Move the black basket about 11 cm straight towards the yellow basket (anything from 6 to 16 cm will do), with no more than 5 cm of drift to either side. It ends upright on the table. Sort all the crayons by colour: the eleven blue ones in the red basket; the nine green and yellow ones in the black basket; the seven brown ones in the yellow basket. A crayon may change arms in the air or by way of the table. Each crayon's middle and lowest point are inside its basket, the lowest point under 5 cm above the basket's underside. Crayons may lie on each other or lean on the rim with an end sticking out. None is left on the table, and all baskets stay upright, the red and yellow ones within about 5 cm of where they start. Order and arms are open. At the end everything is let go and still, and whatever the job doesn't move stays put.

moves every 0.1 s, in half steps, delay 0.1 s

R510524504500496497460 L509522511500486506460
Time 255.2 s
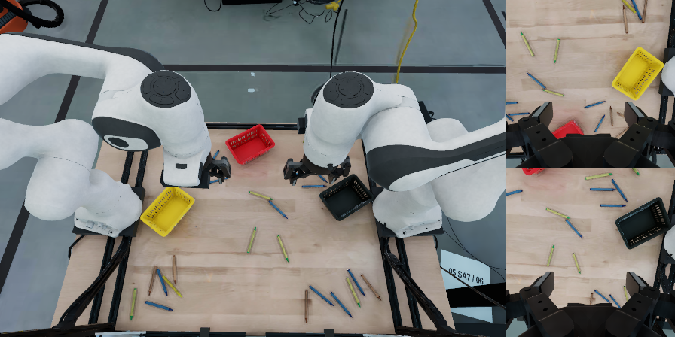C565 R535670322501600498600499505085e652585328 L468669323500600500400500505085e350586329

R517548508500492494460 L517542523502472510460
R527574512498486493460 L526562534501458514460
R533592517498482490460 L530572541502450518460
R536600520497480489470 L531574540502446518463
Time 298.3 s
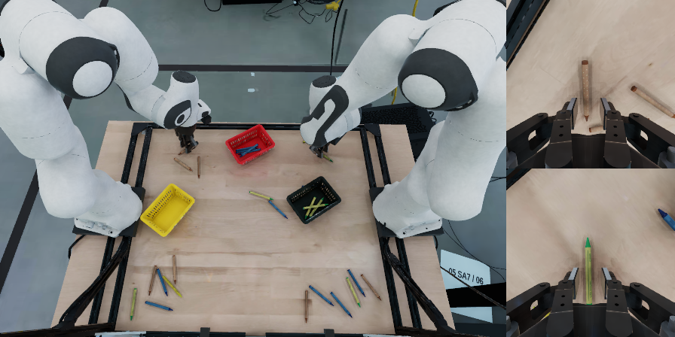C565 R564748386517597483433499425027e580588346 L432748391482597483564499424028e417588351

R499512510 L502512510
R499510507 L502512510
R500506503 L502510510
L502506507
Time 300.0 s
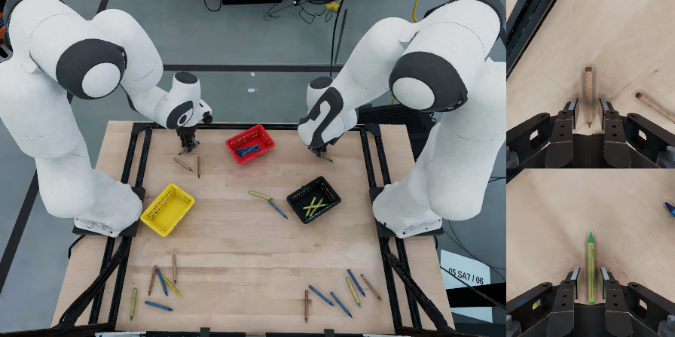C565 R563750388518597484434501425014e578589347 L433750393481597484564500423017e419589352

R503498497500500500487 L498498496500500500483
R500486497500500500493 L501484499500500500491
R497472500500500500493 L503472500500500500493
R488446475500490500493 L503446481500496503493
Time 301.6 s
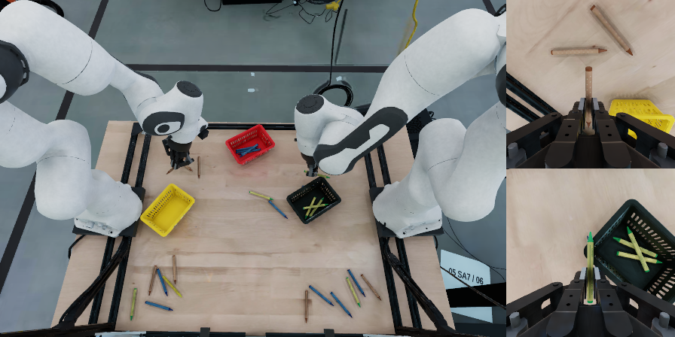C565 R549731352521597491480495402007e605578335 L429730359466592479576514437008e388578337

R482498407500464494493 L483488412508484518493
R480504406500466494493 L485490407508484518493
R479510405500466494493 L487490404507482520493
R480516409498468493493 L487490407508482518493
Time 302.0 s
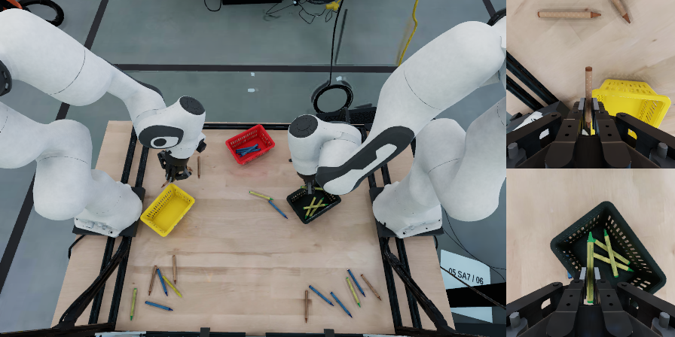C565 R546731340522597494495495400007e604578332 L426730348461589478579521442008e385578335

R489544435498472493493 L489494406506484517493
R498570463498478493493 L487496404506484517493
R501584487500482494493 L489498408508484515493
R501588501503488494493 L490526431508486515493
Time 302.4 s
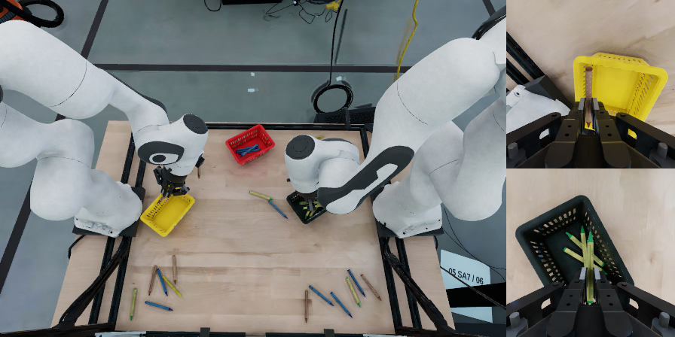C565 R545735331523597494507492401007e598579329 L425730334455586477581527447008e387578333

R502582504505492494493 L494554454508488512493
R497562503504494496493 L498556476507492510493
R493542502504496496514 L500562494506494508493
R489526500503498497512 L503560500506498505493
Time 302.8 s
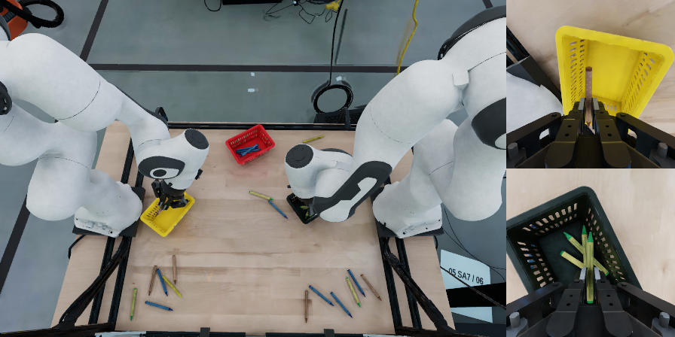C565 R547744331525597495510493401012e589582326 L422736327453585475582531452008e396579332

R489498500503498497511 L510544504504500504514
R489476500 L514530505503502503511
R490450499503502500509 L524502509504502501511
R492424500504506501510 L536480511
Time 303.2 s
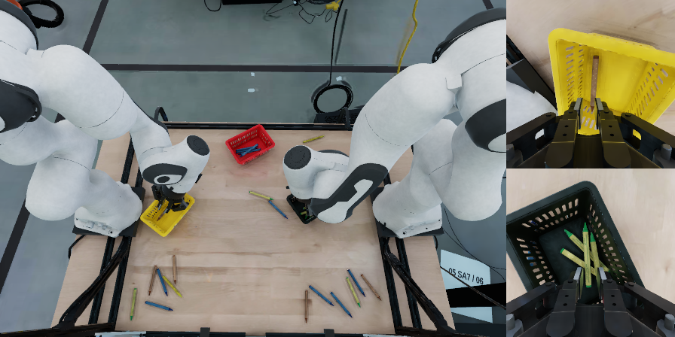C565 R546742331525597496511493401021e590582326 L422740328452584476582533452019e402579331

R476424505507512504506 L548458525504496496509
R464434510507516507500 L553438537505492494509
R465454511507516507500 L550432543505488494507
R457476517507518504500 L544444565507480490500
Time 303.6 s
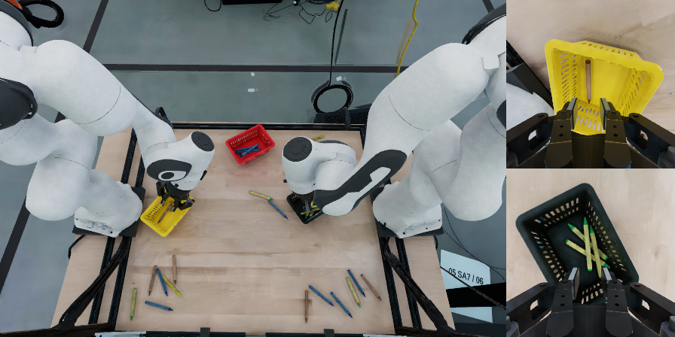C565 R540732332519598495504494400028e599579329 L429734331456586475584530455028e397579333

R450490522509518502500 L538460583507476487500
R446498526510518501500 L528476591507474487500
R439504528511520502500 L524486598507472487500
R435510530510522504500 L526492602506472484500
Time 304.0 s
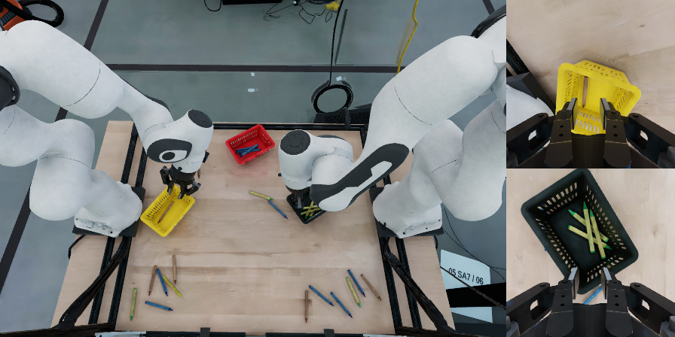C565 R532729334514599496496496400028e599579329 L434731342466589470592524468028e390578335

R435514530510520504500 L527498601508476483500
R432518530509522505500 L529506605506474481500
R430520529509522505500 L529516605505474483500
R432522527507522504500 L527522601504474484500
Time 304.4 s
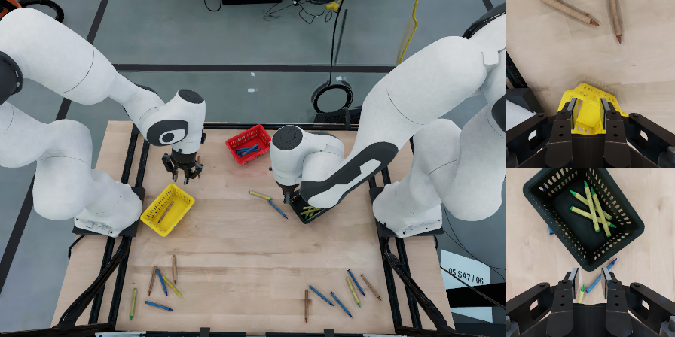C565 R525729337510599497488498401028e595580329 L437730353478592468597516479028e390578337

R430530526507522504500 L529530602501472484500
R430538526507524507500 L529536605499472486500
R435544524507522507500 L527538604500474489500
R435556524506522505500 L526544608501474490500
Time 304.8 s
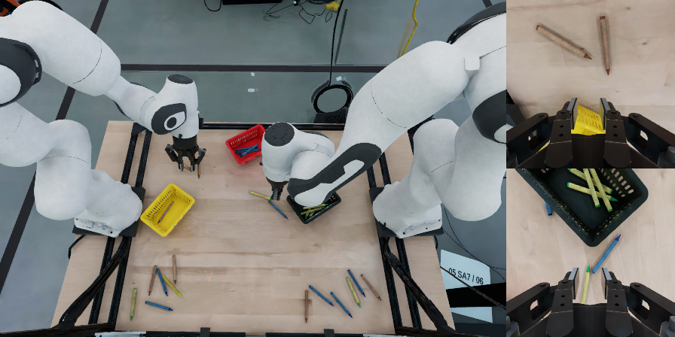C565 R515731341504600497477498403028e588582327 L442734366494593463600504496028e397580341

R436564520507522504500 L524546607500476492500
R441562517506518503500 L521544595501482496500
R451570512506516503500 L515550573501488499500
R459570509504514501500 L509554549501492501500
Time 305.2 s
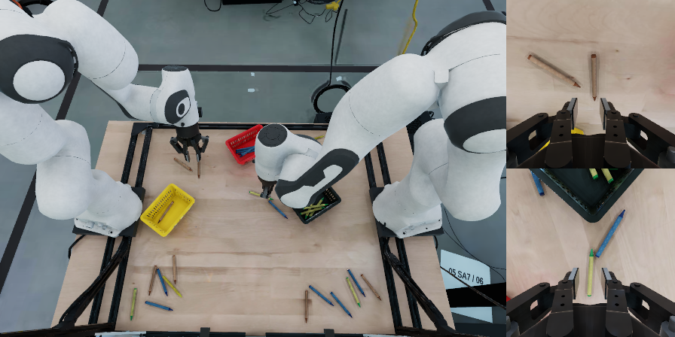C565 R509736343501600498470499405028e581585326 L444738375503593462600500506028e406582344

R468568506504510501500 L508554532501494501500
R475564504503506500500 L507550520
R480558504 L505544515
R485550502 L503538514
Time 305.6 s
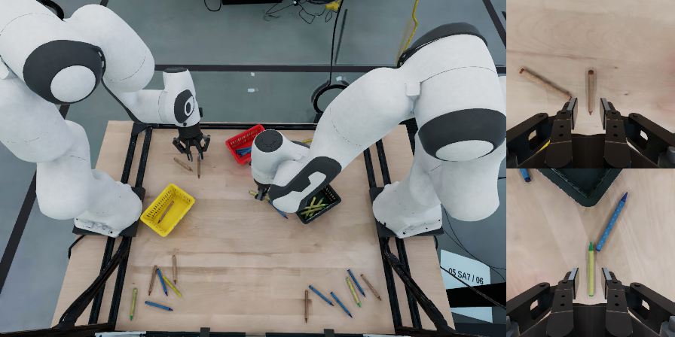C565 R507743344499600499466499406028e574589325 L445743376504592461600499509028e414585346

R486542501 L505530515
R487538499 L505528515
R487538499 L505526515
R487536499 L503524514
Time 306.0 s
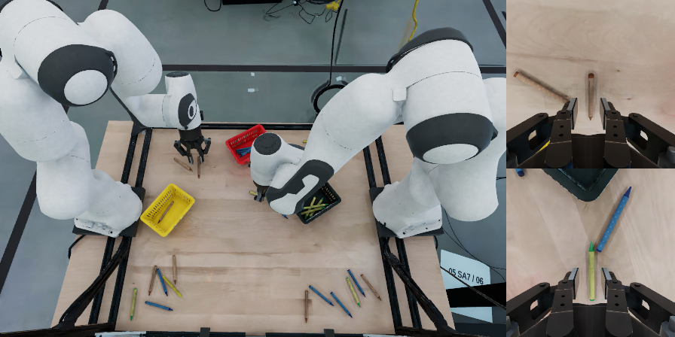C565 R506746344500600499465499406028e571591325 L445746376504592461600499509028e418587347

R490536499 L503524514
R490536499 L503524514
R490532499 L502522515
R490528499 L502518518
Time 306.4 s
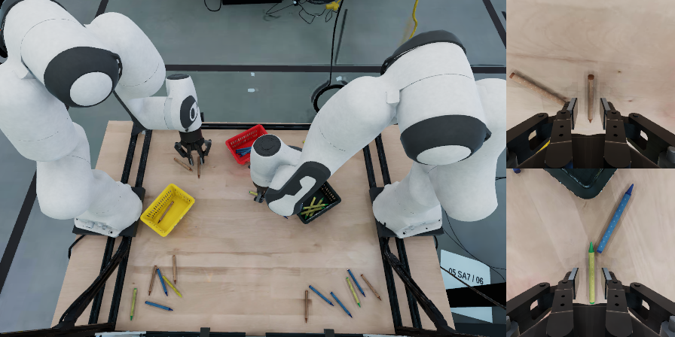C565 R506748344500600499465499406028e569593325 L445748375504592461600499509028e419588347

R490524499 L502514518
R490522499 L504512520
R490520499 L505512518
R493516499 L504512517
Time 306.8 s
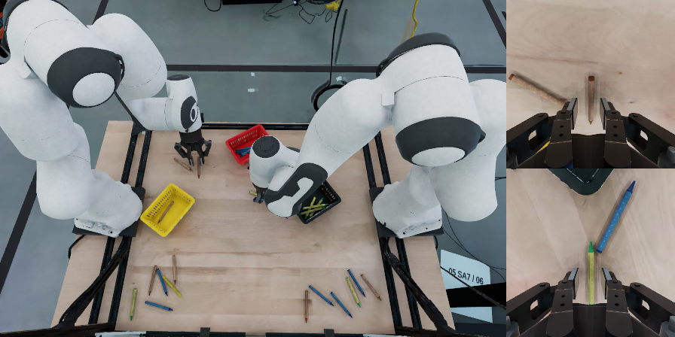C565 R506749344500600500466500406028e567594325 L445748375504592462600499509028e420589348

R497508500 L502512515
R499502501 L502510510
L500506506
R500494500
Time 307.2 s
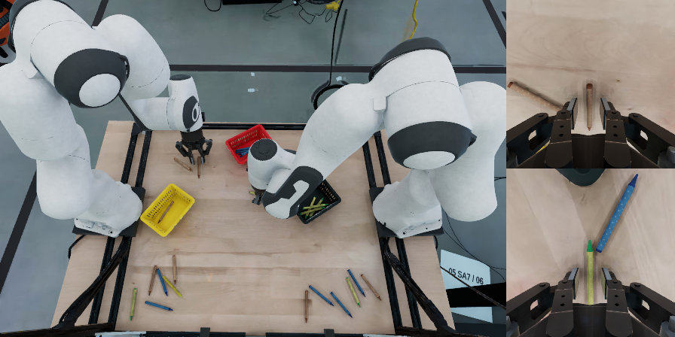C565 R505751344500600500466500406028e565595325 L446750377503593463600500508028e422590348

R501494499
R501494499
R504496498 L501496499
R504496498 L500496497
R504496498 L500496497
R504496498 L500496497
R504496498 L500496497
R504496498 L500496497
R504496498 L500496497
R504496498500500500472 L500494497499500499472
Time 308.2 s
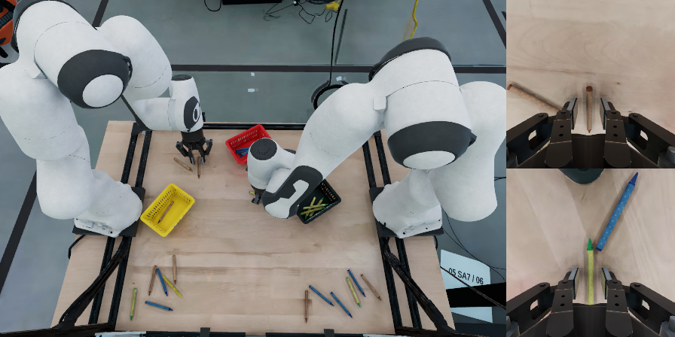C565 R505751344500600500466500406028e565595325 L446750377503593463600500508028e422590349

R504496498500500500472 L500492497499500499472
R504498498500500500476 L500494497499500499475
R504498498500500500486 L499496499499500499484
R504488498500500500493 L496484502500500500492
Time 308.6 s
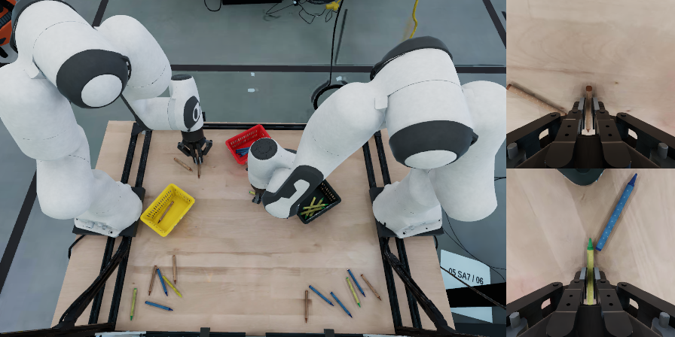C565 R505751344500600500466500406007e566595325 L446750378503593463600500508007e422589348

R501474499500500500493 L495472506500500500493
R504450498500492497493 L500450494496510504493
R508428500501484493493 L500432479495522509493
R517412496500472489493 L508428450489534515493
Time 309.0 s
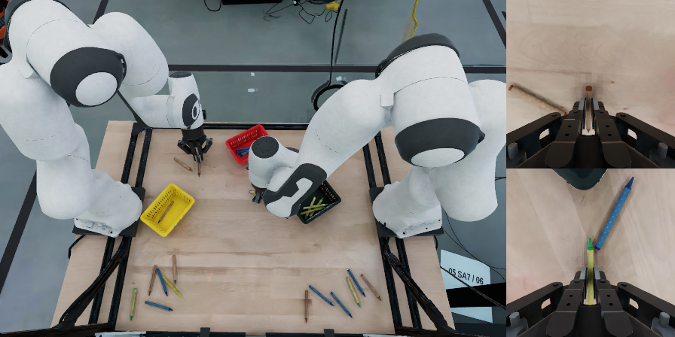C565 R505745343501600500470500405007e571591325 L447744378500593463600500501008e418587347

R524402498498466485493 L514430426488542516493
R541408494496460483493 L512440413488546519493
R555416493498456482493 L506448413488548522493
R573444491496454483493 L498452417490550520493
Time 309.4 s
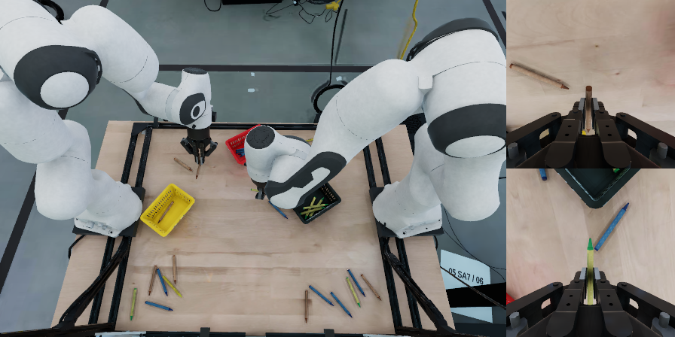C565 R508733342507600498486499401007e580586326 L450737368488591459598504480008e412584343

R587466488495452482493 L492452422490552520493
R597484486493450480493 L488456424492552517493
R600492486493450480493 L484458426492554514493
R597494486493450480493 L474470425495554509493
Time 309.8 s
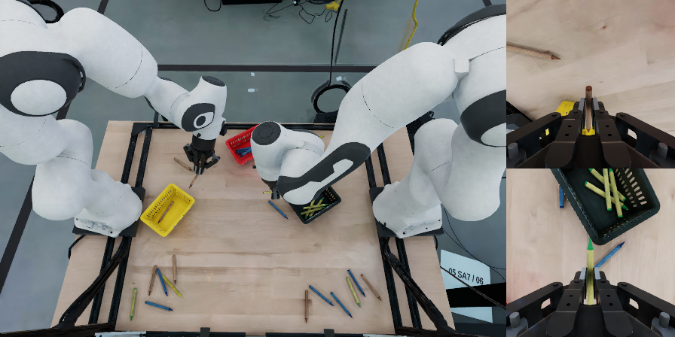C565 R522730339517598496512494401007e590581328 L450731355471587460587507452008e408582338

R594494486492450482493 L465478422495556506493
R593492485491450483493 L450486422494556500493
R593492485491450483493 L437490421494556497493
R593492485489452485493 L427492425494556492493
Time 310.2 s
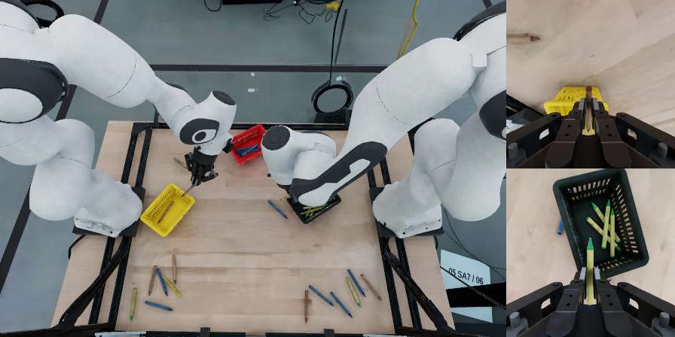C565 R536730335526596495535486407007e595580329 L446729343461586466571504430008e403580335

R593492485488452484493 L425494428495556487493
R583508486488456486493 L425504434495554482493
R572524490488458486493 L425514437495552479493
R548548498491466489493 L437540453496542480493
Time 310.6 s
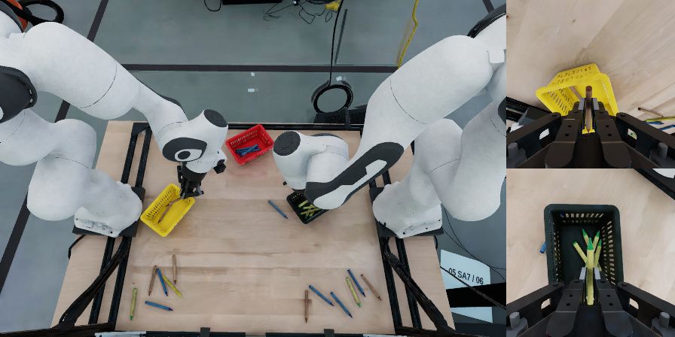C565 R547731333533594494551477417007e598579329 L438730334460587472554497416008e397579333

R526568502494474492493 L448562468498534485493
R504574504497484494493 L461568480498522490493
R495576506501492496493 L472568486500512497493
R492558506504496496514 L481550494501508501514
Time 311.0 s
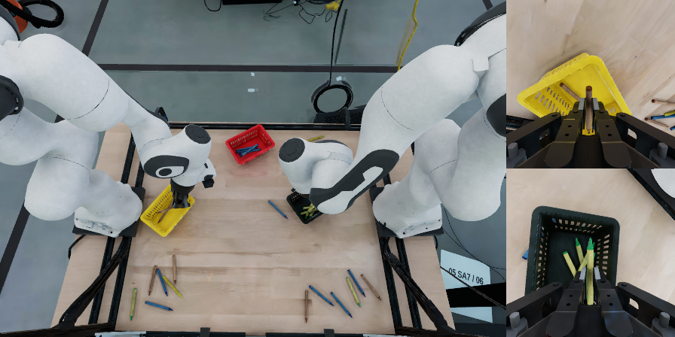C565 R552739332536593493558472424007e593580328 L432738329465590474542491410008e397579332

R486538506504498496512 L490532499503506503511
R478510507503498497511 L497508503502504504511
R472488507 L506488503
R469464507 L512466505
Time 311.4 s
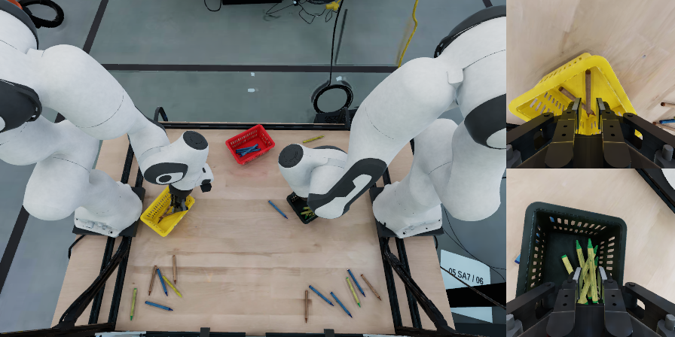C565 R552742332537593494559472424018e589582327 L431741329464590476540491409019e400579332

R472442507 L513446507
R472424510 L513430509
R472414513 L513420512
R479432514506502500500 L506436511
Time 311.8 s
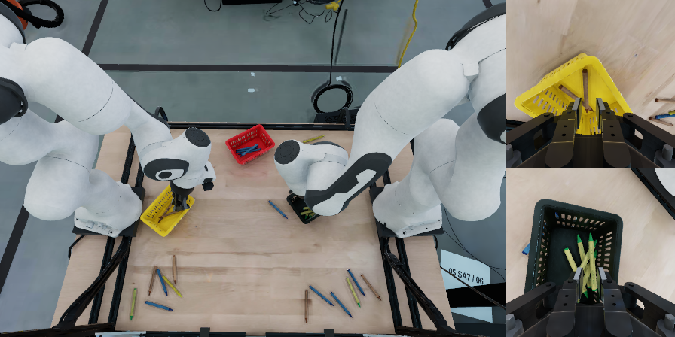C565 R549735331537593493560471425018e594580328 L433735330464590476539491408019e395578332

R486454515507502498500 L500456508
R494476516507502498500 L493476507504498504500
R498490517508502497500 L488488508505498507500
R498496517508502497500 L485492508506498508500
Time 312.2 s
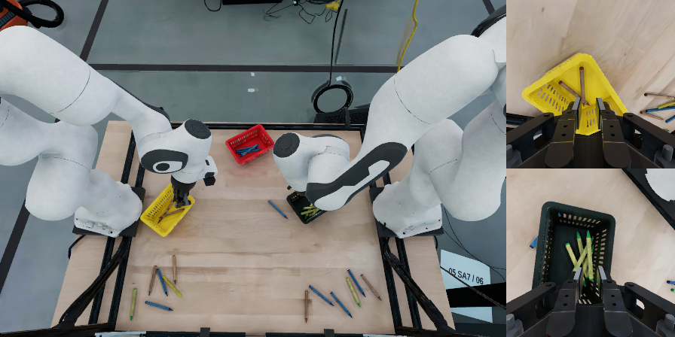C565 R547729331536593493560471425018e600578329 L435730330466591475539490409019e387578333

R499496518507502495500 L482494508505498510500
R498496514507502495500 L488494508503498506500
R496496510 L495494506
R493498505 L500496503
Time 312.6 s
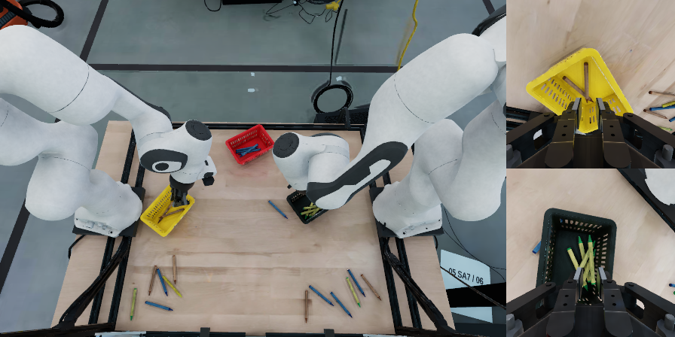C565 R548729333537593495559472424018e600578330 L433730331463590476540493409019e386578333

R492498500
R496500499
R497502497
R499504499
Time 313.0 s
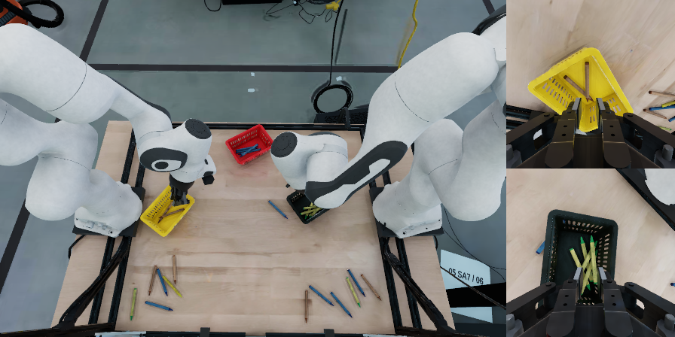C565 R547728333537593495559473424018e600578330 L433729331463590476541493409019e386578333

R500504500
R500504500
R500504500
hold
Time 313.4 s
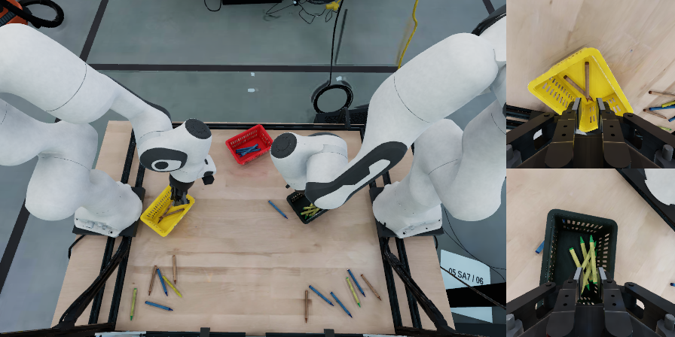C565 R547729333537593496559473424018e600579329 L433729331463590476541493409019e386578333

hold
hold
hold
hold
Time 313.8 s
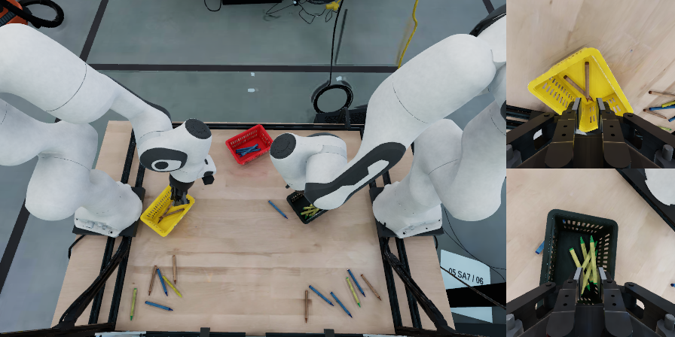C565 R547729333538593496559473424018e599579329 L433729331463590476541493409019e386578333

hold
R487502520490492499482 L510502480500518500509
R473502541481484497482 L522502461499534499509
R460504561470476494485 L530502443499548499506
R452506570464472492495 L538502437499556499500
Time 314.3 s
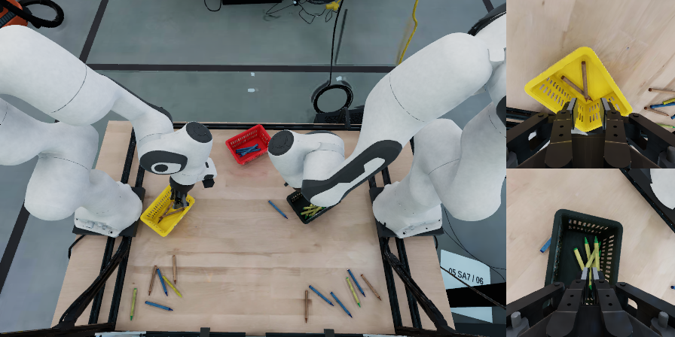C565 R545729337539592494563469429001e596580330 L434729328462590480531492405028e387578333

R449508573460470490500 L540504436499558501500
R449510570457468491500 L538506437497560503500
R450520563456466492500 L531508439499560504500
R450530560454466494499 L530508441499560504500
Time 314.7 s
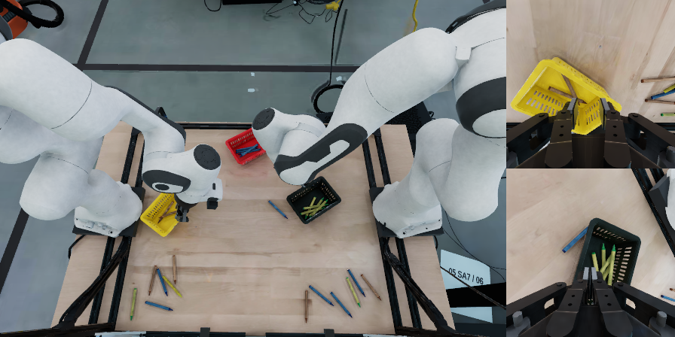C565 R539728348544588484571455446001e586583331 L439728319459591491503492400027e391578330

R460552547456466495499 L523510442499562504500
R466570537455468496499 L520512442499562504500
R482584516460474496499 L517514443500562503500
R492588500464478497499 L513518441502562504500
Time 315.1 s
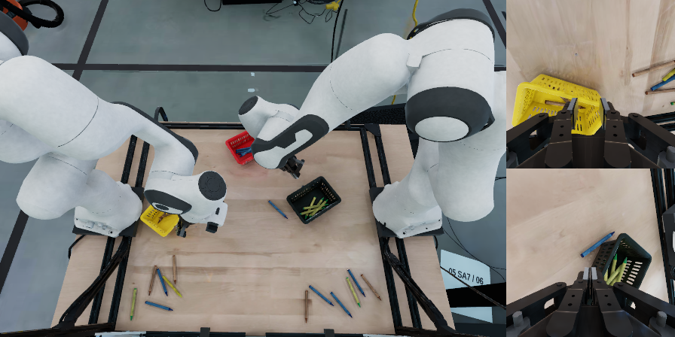C565 R535735356549583475577445467001e573591334 L441729311459591504475492403027e395578326

R501576487474486498499 L510520442500562503500
R503558481482492499499 L506524440500562503500
R503542479487498502499 L503526440500562500500
R501532482489500506499 L500528441499560499500
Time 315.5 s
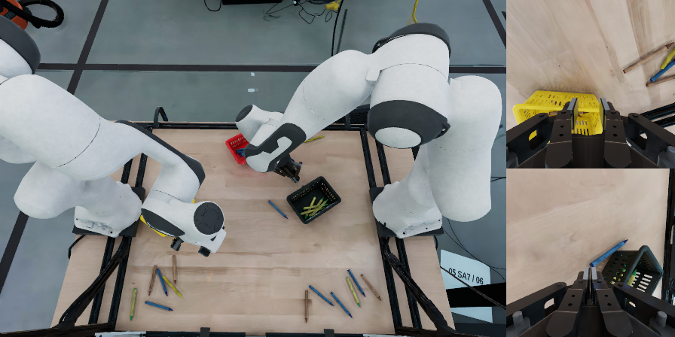C565 R537745355555579472576439477001e563597335 L441730304461591517448494415027e398579322

R501526484492502509499 L499530439498560496500
R501524487492502509499 L494530438497562494500
R502522486493502507499 L492530435497562494500
R505520486493502507499 L487530434496562496500
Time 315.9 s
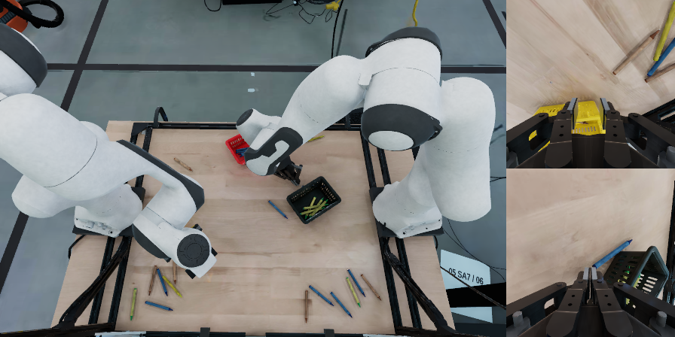C565 R538748354554579472576439477001e562599335 L441733297470591528426496433027e400580318

R508516486493502507499 L482530434496562496500
R512512487493502507499 L477532436496560496500
R516508488493502507499 L472534433496560496500
R518506489493502507499 L466536434497560497500
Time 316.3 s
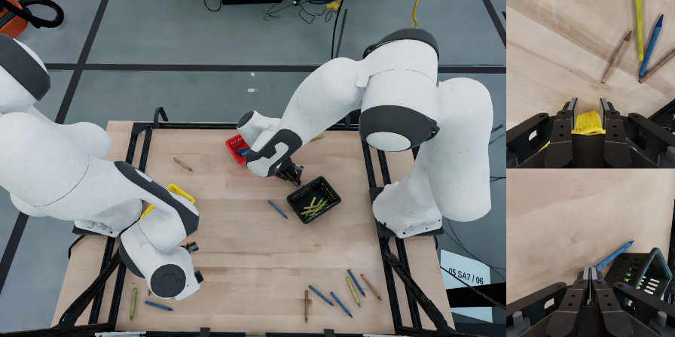C565 R539749354555579472576439478001e561600335 L439735290483592535410499456027e401580314

R518506489495502509499 L465548446496556499500
R518504489495502509499 L466560458497552500500
R520502496495502509499 L472566477496534502500
R521498503495502509499 L474568490497520503500
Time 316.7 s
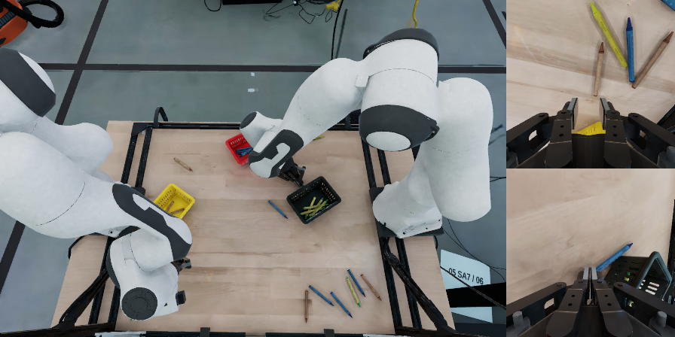C565 R541750354555579472576439478001e561600336 L436740285494592538402501482027e404582310

R520496510493502510499 L480560495497508503500
R523496516495502509499 L484552496
R528496517495502509499 L488540495
R528496517495502509499 L491534492
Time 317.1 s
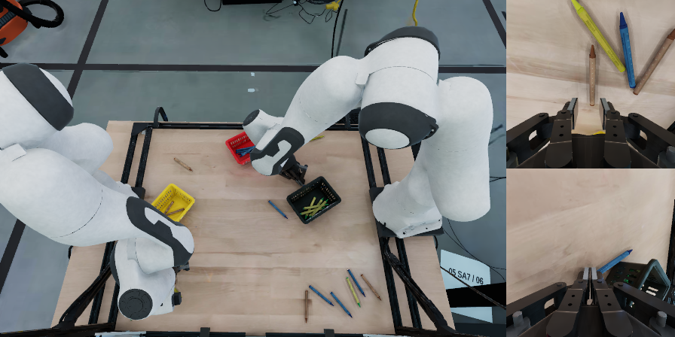C565 R543750357554579470576439477001e561600337 L434746286495592539401501485027e409584306

R529496519496500507499 L492526488
R529496519496500507499 L492520485
R531496520496498507499 L494516483
R529496521496498507499 L495516482
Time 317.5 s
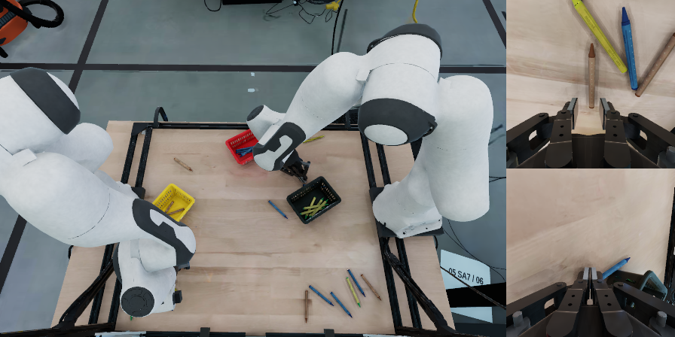C565 R546750360554579469576439477001e562599339 L434747287495592539401501485027e411585305

R531496523497498506499 L495514482
R531496523497498506499 L495514482
R523496516497498506499 L495514485
R517496508498496509499 L495512490
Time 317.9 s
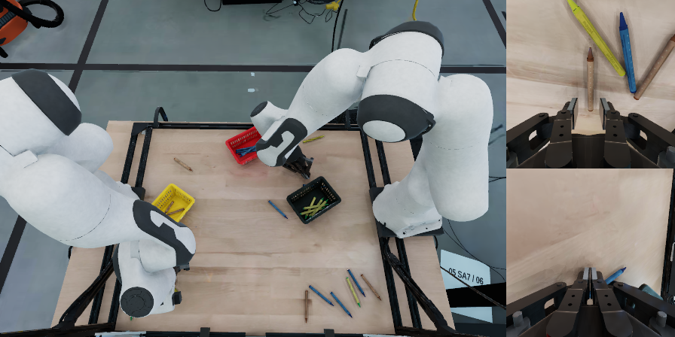C565 R548750363554578469576439477001e562599340 L433748285495593537401500485027e412586305

R507488504498496509499 L497508494
R500482503499496507499
R492470509499498507499
R484458512497498506499 L503496500
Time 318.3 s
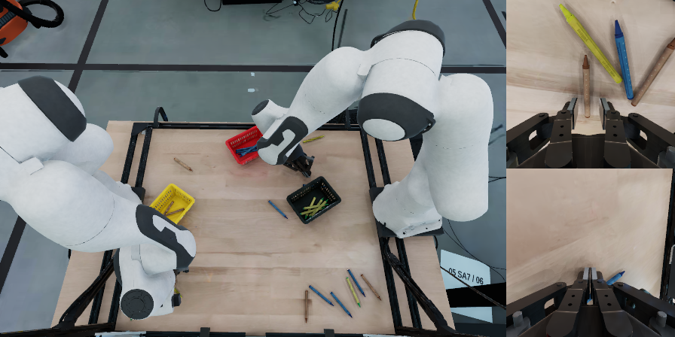C565 R548750364553579470576440477001e563599340 L433750284494593537401500485027e413586303

R475442515497498506499 L501496501
R471434517 L501496501
R472438515 L500496503
R475444512 L500496503
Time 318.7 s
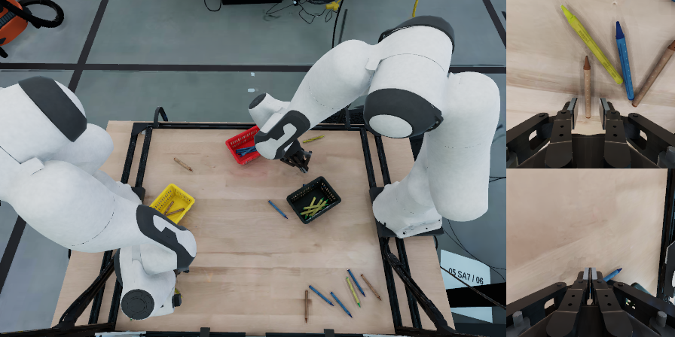C565 R544742367552580470578441478001e566596340 L433750284494593537401500485027e413587303

R482452508 L500496503
R486460506 L500496503
R490466505 L500496503
R492468506 L500496503
